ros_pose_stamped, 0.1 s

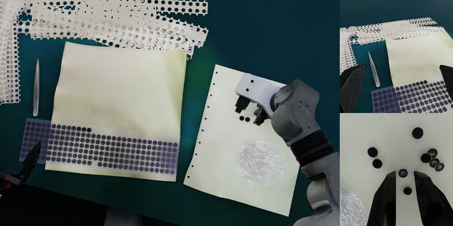R 305 -202 16, 8 16 -98, 86 -50 -1, 19. L 229 278 157, 87 -38 -31, -38 -92 6, 82. Camera 149 -1 864, 17 0 -98, 0 -100 0
right_pose: {position: {x: 0.3053, y: -0.2018, z: 0.0163}, orientation: {x: -0.864, y: -0.495, z: -0.076, w: 0.049}}
right_gripper: {position: 0.0186}
left_pose: {position: {x: 0.2287, y: 0.2775, z: 0.1572}, orientation: {x: 0.797, y: -0.140, z: 0.571, w: 0.138}}
left_gripper: {position: 0.0822}

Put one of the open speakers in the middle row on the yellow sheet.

right_pose: {position: {x: 0.3026, y: -0.2016, z: 0.0122}, orientation: {x: -0.864, y: -0.495, z: -0.073, w: 0.051}}
